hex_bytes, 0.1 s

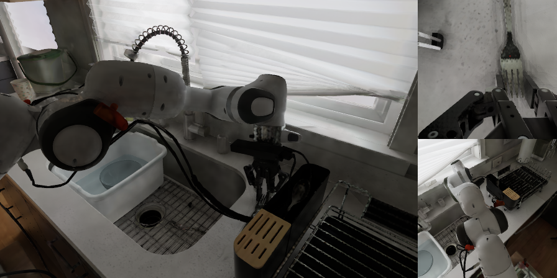R 148 546 553, -4 93 -37, -77 20 60, 23. Camera 563, -1 52 85, 100 2 0

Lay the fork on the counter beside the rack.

7FC7FF7FE80080080092F
